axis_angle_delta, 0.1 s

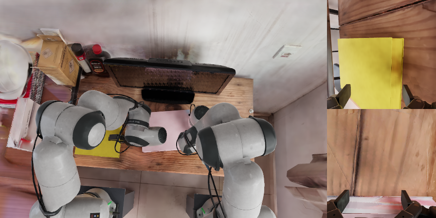R 405 -168 19, 0 -1 -100, -99 -14 0, 89. L 313 238 45, 0 71 -71, 0 -71 -71, 88. Camera 135 -24 1401, 26 2 -97, 7 -100 0

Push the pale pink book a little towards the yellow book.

right position: -0.3 1.2 0.5; rotation: 0.46 0.06 -0.88 1.1; gripper: 8.9
left position: 0.1 -1.0 2.8; rotation: 0.28 0.89 -0.37 0.2; gripper: 8.8
